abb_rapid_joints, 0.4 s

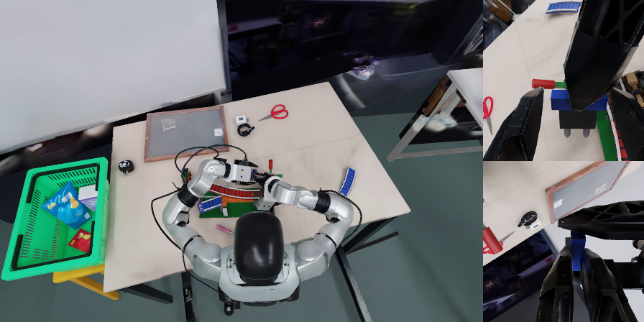R joints -67 -50 39 -36 -38 -3 72, 299 0 234, 67 49 -56, -15 83 54, 9. L joints -66 54 -34 -9 -29 26 -64, 306 5 227, 15 -82 -55, -88 15 -46, 51. Camera -153 31 1095, 51 2 -86, -1 -100 -2
T_ROB_R: MoveAbsJ [-67.3,-50.3,39.3,-36.5,-37.7,-3.4,71.7], vmax, fine, tool0;
T_ROB_R: g_MoveTo 9.0;
T_ROB_L: MoveAbsJ [-65.9,54.4,-34.4,-9.2,-28.8,26.1,-63.5], vmax, fine, tool0;
T_ROB_L: g_MoveTo 51.1;

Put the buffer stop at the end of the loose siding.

T_ROB_R: g_MoveTo 0.0;
T_ROB_L: MoveAbsJ [-65.9,54.1,-34.6,-9.2,-28.6,26.2,-63.3], vmax, fine, tool0;
T_ROB_L: g_MoveTo 47.2;
